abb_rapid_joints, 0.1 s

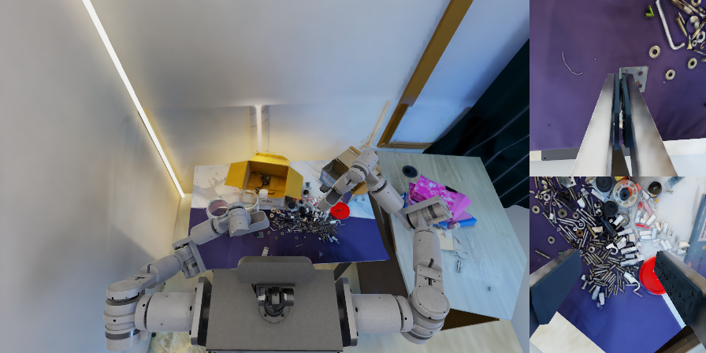R joints -21 68 43 -91 62 109 2, 474 -235 195, 20 14 -97, 76 -65 7, 60. L joints -123 -103 155 -98 -26 108 -89, 375 62 71, 8 -21 -97, 19 -96 22, 2. Camera -109 20 1275, 55 0 -83, 1 -100 0
T_ROB_R: MoveAbsJ [-20.7,67.6,42.9,-90.5,62.3,109.0,1.8], vmax, fine, tool0;
T_ROB_R: g_MoveTo 60.0;
T_ROB_L: MoveAbsJ [-122.6,-102.9,154.6,-98.4,-25.8,108.2,-88.5], vmax, fine, tool0;
T_ROB_L: g_MoveTo 1.6;

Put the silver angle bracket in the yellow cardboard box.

T_ROB_R: g_MoveTo 60.2;
T_ROB_L: MoveAbsJ [-127.2,-106.3,154.1,-96.5,-24.9,109.6,-85.2], vmax, fine, tool0;
T_ROB_L: g_MoveTo 0.0;
